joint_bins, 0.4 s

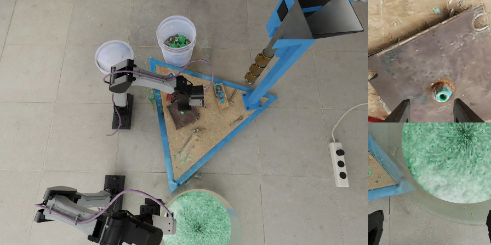R joints -13 75 90 -79 -7 -12, 274 -273 297, 45 2 -89, 2 -100 -1, 90. L joints 2 104 73 -53 1 0, 351 243 76, 10 -1 -99, 4 -100 1, 35. Camera 353 -134 1111, -1 27 -96, 100 3 0

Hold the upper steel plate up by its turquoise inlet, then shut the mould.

128 128 128 128 128 128 255 124 133 121 131 128 128 101
